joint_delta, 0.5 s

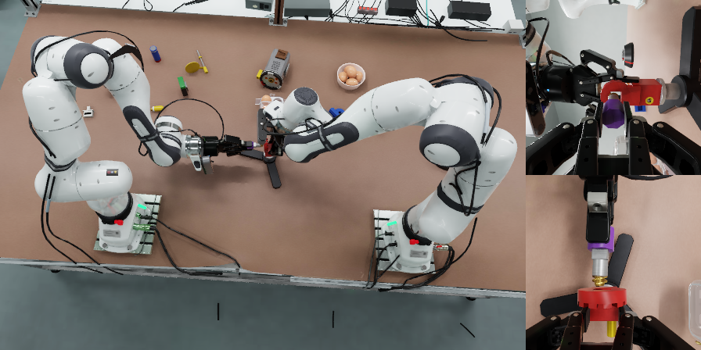R joints 49 16 13 -131 11 159 -44, 261 0 105, -2 26 -97, 100 9 1, 37. L joints 10 33 -40 -155 -122 106 -79, 249 82 138, 8 -100 0, 1 0 -100, 26. Camera -302 10 1276, 36 1 -93, 6 -100 1

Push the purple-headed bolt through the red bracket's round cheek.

R497528502502503503491463 L486514501514483506511474
